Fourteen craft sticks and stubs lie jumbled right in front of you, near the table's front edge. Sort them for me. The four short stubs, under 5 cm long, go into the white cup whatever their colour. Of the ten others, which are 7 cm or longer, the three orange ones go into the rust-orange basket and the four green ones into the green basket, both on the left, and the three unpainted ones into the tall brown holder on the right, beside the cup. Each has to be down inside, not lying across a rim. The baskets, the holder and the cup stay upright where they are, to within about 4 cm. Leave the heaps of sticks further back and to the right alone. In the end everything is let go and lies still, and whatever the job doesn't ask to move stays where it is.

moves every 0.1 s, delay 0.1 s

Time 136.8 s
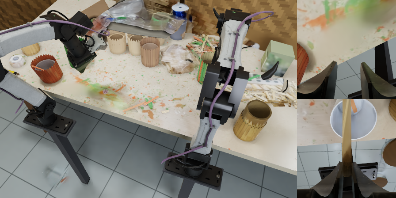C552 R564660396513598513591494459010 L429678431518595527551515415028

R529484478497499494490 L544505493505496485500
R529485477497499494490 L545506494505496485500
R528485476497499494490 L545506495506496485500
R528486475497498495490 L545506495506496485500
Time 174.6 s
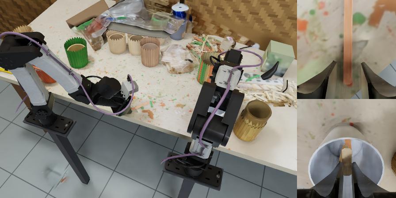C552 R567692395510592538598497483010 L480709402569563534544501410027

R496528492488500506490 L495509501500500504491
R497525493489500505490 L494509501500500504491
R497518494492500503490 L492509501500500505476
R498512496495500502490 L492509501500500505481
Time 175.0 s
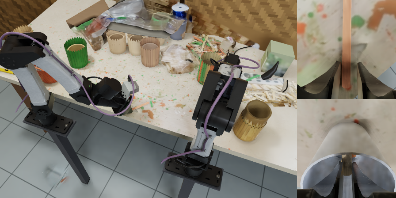C552 R566699393505596528599500483010 L481710402570562535544500410014

R499508497497500502514 L491509501500500506493
R499508497497500502509 L491509501500500506492
R499502499499500500507 L496494501500500500492
R500495501502500499500 L501479501500500495492
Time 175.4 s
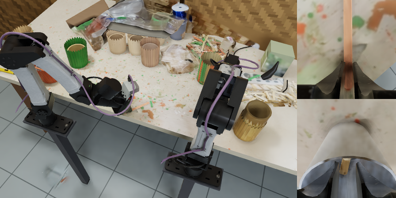C552 R566700393505596527599500483019 L481710402570562535544500410008

R500495501 L501479501500500495492
R502485503506500497500 L495465505500500495492
R503476505510500495500 L488456508500499497492
R503466506514500494500 L472448514499498502492
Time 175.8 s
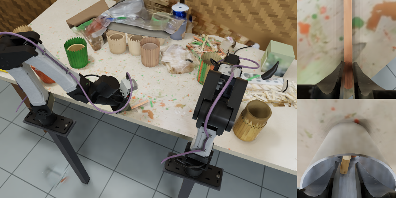C552 R566698393506595530598499483019 L479705402571561535545499411008

R503461506516500493500 L460447519499497508492
R500459504515499493500 L452451520498498513492
R498459503514498494500 L445457518497499517492
R491467503509498497500 L445468513496500518492
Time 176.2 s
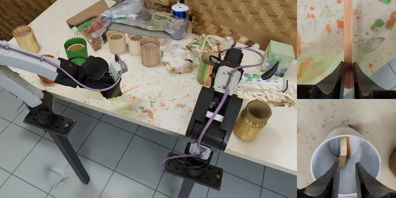C552 R567686395513588546598494482019 L469688410567563540551500414008

R485473505506497499500 L448474509495501518492
R482477507504496500500 L455477505495502516492
R478480508505496500500 L460476505495502513492
R476482509506497500500 L462473505496502511492
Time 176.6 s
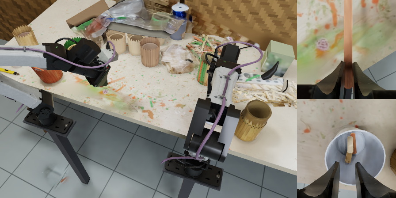C552 R562680396512585551599495486019 L454680416553574541555506417008

R473486510507497500500 L463472506497502509493
R473490510507498500500 L463471506497502509492
R474496510506498500500 L463471505497501508493
R475501511507499500500 L464471505496501508493
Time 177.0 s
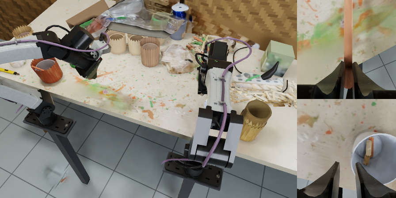C552 R552677398507583555600497492019 L443675421542581541558511420008

R476503513507499500500 L464472505496502508492
R476502515509499499500 L464473505496502508493
R477500517511499500505 L464476504496502509493
R477501517511499500505 L464478504495502509493
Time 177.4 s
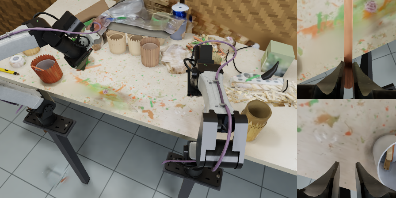C552 R543681399503583556600498497019 L432668426532586541562514423008

R477501518512499500500 L463478504495502509493
R476501519512499500500 L464478505495502509493
R476501520512499501500 L464478504495502508493
R476501520512499501500 L465479504495502508493
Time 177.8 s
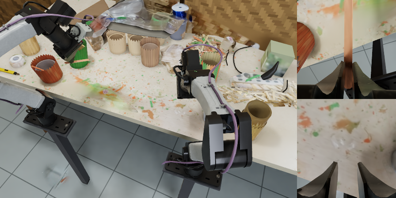C552 R534684401499580560600499502023 L420663431519590539564518425008

R476502521512499502500 L464480504495502507493
R475505520511499502500 L465481504496502507493
R475507520510499502500 L465483504496502507493
R475508520510498502500 L466483505496503507493
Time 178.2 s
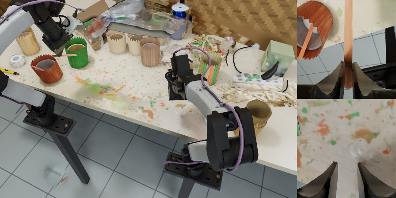C552 R525688403495576565600501507023 L408659435509593536566521428008

R474507521511499502500 L465485506496502507493
R474507521511499502500 L464486507496502507493
R473506521511499502505 L464489507496501507493
R474506521511499503505 L464490508497501507493
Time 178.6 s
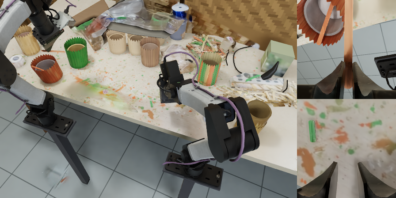C552 R517693405491574567599502511024 L396657440500595531568523430008

R474507521511499503500 L463494509497501507493
R475507520511499503500 L463496509498501507493
R481502518510500503500 L474495506499502506493
R483500517510500503500 L479497507501502505493
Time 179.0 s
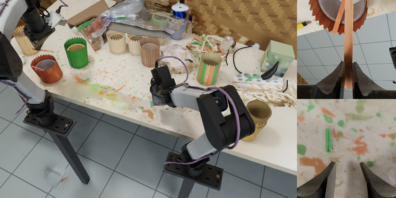C552 R509698407487571569599503515028 L384658443492597525569523431008

R484499517509501503500 L482498507501502505493
R484501515508500502500 L481501509502500504493
R488501513507500502500 L484502508502500504493
R490500512507501502500 L488504507502500503493
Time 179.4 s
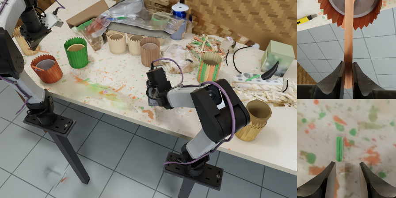C552 R505700409485568572598504517028 L379660445488597523568525431008

R491499511506501502500 L490504505502501503493
R491500510506501501500 L491504505
R492500509505501501500 L491504505501500502493
R492500509505501501500 L491503505
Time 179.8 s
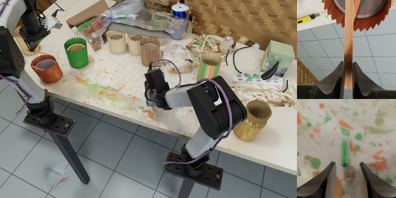C552 R503702410484567573598505518028 L377662446486596523568526431008

R493501508505501501500 L492504504501500502493
R494500508505501501500 L493503503
R495499508505501501500 L495500502
R496497508504501501500 L495498502
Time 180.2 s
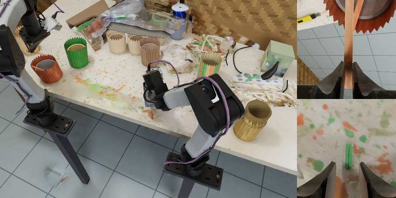C552 R502703411483566573598505518028 L375664446485596522568526431008

R497497507504501500500 L496498502
R497497506504501500500 L497498501
R497497506504501500500 L497498501
R498497506503501500500 L497498500
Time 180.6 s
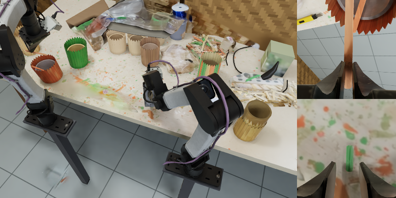C552 R501703411483565574598505518028 L375664447484596522568527432008

R499498504 L498498500
R500499503 L499498500
R499499502 L500498500
L500498500
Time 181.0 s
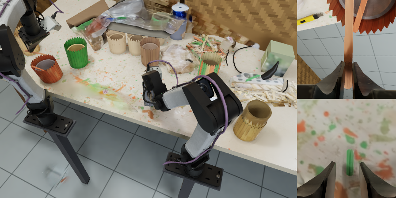C552 R501702413484563576598504517028 L374664447484596523567527431008

L500498499
L500498499
L500498499
L500498499
L501498500
hold
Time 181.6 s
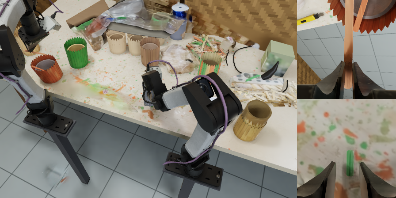C552 R501702413484563576598504517028 L374664447484596523567528431008

hold
hold
R500507498498500499500 L501508502496500500493
R501516496495500498500 L500517504492500499492
R502522494494500496500 L500528506486500498492
